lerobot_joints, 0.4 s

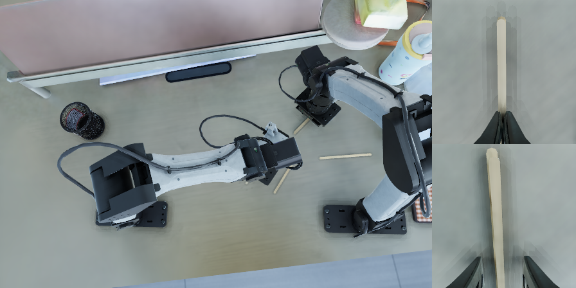R joints 23 106 63 -50 0 68, 280 -190 16, -3 -2 -100, -70 -71 3, 32. L joints -72 109 72 -43 -8 -38, 142 -43 36, 19 -12 -97, -54 -84 -1, 4. Camera -7 -7 860, 24 10 -97, 3 -100 -10
{"right_j1.pos": 23.2, "right_j2.pos": 105.5, "right_j3.pos": 63.4, "right_j4.pos": -49.9, "right_j5.pos": 0.3, "right_j6.pos": 67.6, "right_grip.pos": 32, "left_j1.pos": -71.9, "left_j2.pos": 109.1, "left_j3.pos": 71.9, "left_j4.pos": -42.8, "left_j5.pos": -8.3, "left_j6.pos": -38.1, "left_grip.pos": 4}

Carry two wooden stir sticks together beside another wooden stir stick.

{"right_j1.pos": 22.3, "right_j2.pos": 105.8, "right_j3.pos": 63.2, "right_j4.pos": -49.1, "right_j5.pos": 0.2, "right_j6.pos": 66.3, "right_grip.pos": 33, "left_j1.pos": -75.3, "left_j2.pos": 115.1, "left_j3.pos": 80.9, "left_j4.pos": -45.0, "left_j5.pos": -10.5, "left_j6.pos": -42.7, "left_grip.pos": 0}
